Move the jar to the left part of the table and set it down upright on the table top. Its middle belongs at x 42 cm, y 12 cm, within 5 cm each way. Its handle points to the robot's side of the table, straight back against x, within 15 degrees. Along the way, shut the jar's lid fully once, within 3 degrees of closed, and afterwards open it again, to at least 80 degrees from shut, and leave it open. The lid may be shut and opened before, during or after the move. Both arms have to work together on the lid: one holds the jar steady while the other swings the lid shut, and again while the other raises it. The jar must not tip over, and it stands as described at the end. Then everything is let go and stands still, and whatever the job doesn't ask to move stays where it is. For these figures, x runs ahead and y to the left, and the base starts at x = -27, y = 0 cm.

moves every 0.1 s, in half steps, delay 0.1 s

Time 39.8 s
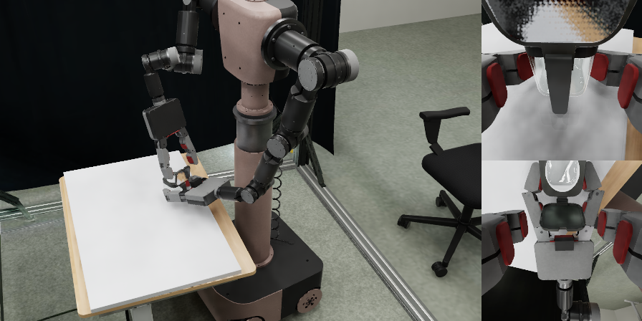C534 R441786660526594478568498573106e431711737 L431815669430538560566504575058e529721602 E500561

R495490504 L500498500
R495490504e485496505 L500496500
R495490504e485490505 L501496498
R493492505 L500496500
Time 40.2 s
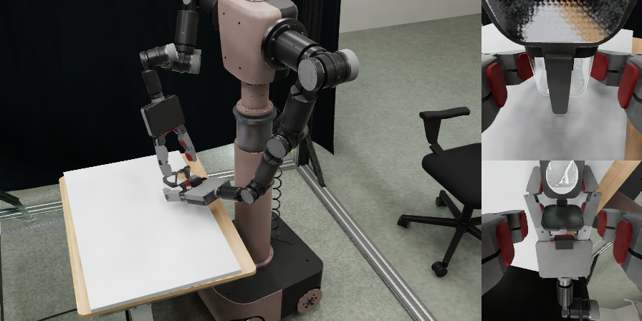C534 R439784661526594478569498572106e429710737 L431815670430537560566504575058e529721602 E500561

R493486505 L500488500
R492482507 L500482500
R491478508 L500476500
R491478508 L500474500
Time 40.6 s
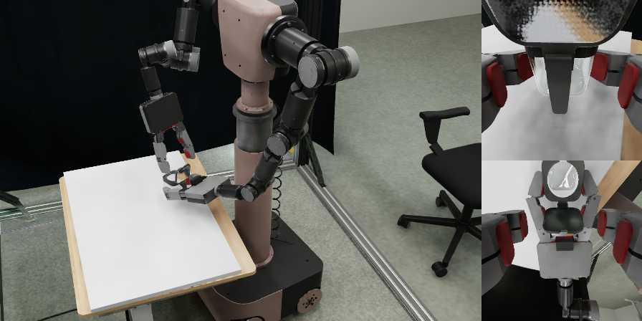C534 R438781662526594478569498572106e428708738 L431812669430538560566504575058e529718602 E500561

R495486504 L500484500
R499496502 L500494500
R500500500
hold
